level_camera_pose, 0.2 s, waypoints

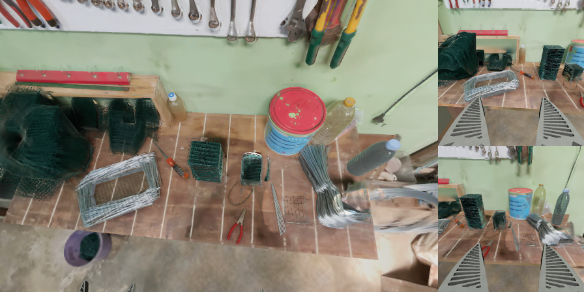R 131 663 -122, 4 43 90, 100 0 -4, 119. L -332 676 -108, 1 44 90, 100 1 -2, 119. Base. Camera 857, -6 92 39, 100 6 0
R533666219504543590600500496119 L417669223501544590600501498119 B500500500

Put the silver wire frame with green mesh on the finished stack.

B511500500
